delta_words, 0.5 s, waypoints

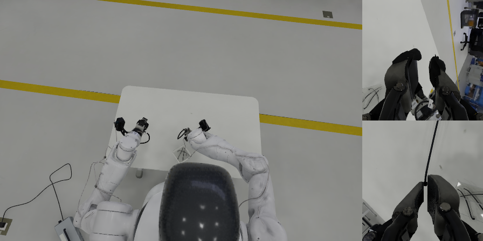R 63 1261 488, -17 87 46, 51 48 -72, 4. L -179 1071 495, 20 53 83, 35 -83 44, 10. Camera 1359, 2 91 42, 100 -2 0

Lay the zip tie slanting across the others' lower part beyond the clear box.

R left 6 down 38 away 2 tipaway 2 ccw 2 tipright 1 open 13 L right 40 down 30 near 20 tipnear 17 cw 4 tipleft 10 close 1
